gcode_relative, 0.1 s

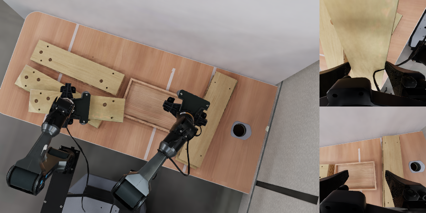R 333 -229 178, 44 7 -89, -9 -99 -12, 99. L 201 196 102, 12 20 -97, -96 -24 -16, 91. Camera 137 -197 1521, 12 4 -99, 33 -94 0

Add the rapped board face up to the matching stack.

T1 G91 G1 X1.6 Y-5.5 Z-5.6 A-0.2 B0.7 C-0.1 S99.8
T2 G91 G1 X1.5 Y5.2 Z-1.5 A0.5 B0.4 C-1.2 S50.7
